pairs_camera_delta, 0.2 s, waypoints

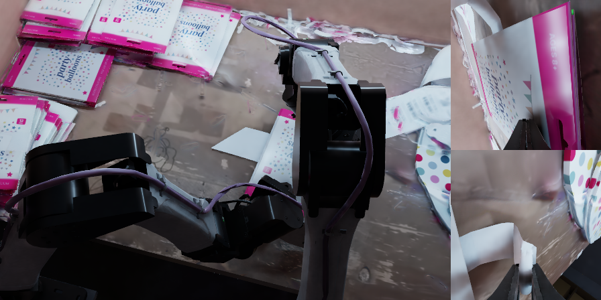R 232 20 868, 61 61 50, 69 -11 -72, 8. L 108 70 879, 48 -36 80, -33 77 54, 0. Camera 833, 0 -47 -88

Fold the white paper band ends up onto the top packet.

R: position x=-20 y=-10 z=-6 rotation rx=+0.4 ry=+0.7 rz=+1.3 grip=-8 | L: position x=-2 y=+2 z=+4 rotation rx=-0.7 ry=-0.5 rz=+0.7
